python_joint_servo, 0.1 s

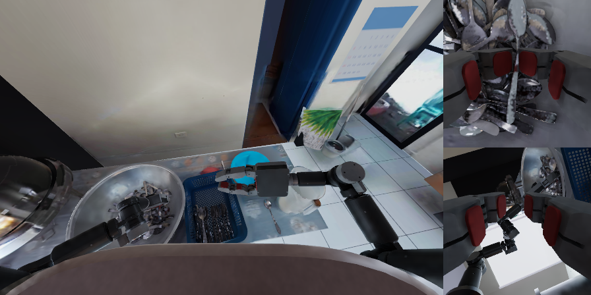R joints -86 92 -106 99 72 -74 -144, 360 13 371, 8 97 -22, -34 -18 -92, 37. L joints -83 -81 143 -92 20 75 -79, 386 364 36, 32 12 -94, 34 -94 0, 2. Torso joints 269. Base. Head 0 50. Camera 78 0 933, 63 0 -77, 0 -100 0
right.servo_j([-1.500, 1.605, -1.852, 1.735, 1.250, -1.284, -2.514])
right.gripper.move(0.037)
left.servo_j([-1.449, -1.411, 2.490, -1.607, 0.346, 1.315, -1.379])
left.gripper.move(0.002)
torso.move(0.269)
base.move(0.000, 0.000, 0.000)
head.move(0.000, 0.878)

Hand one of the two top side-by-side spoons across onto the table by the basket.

right.gripper.move(0.033)
left.gripper.move(0.005)
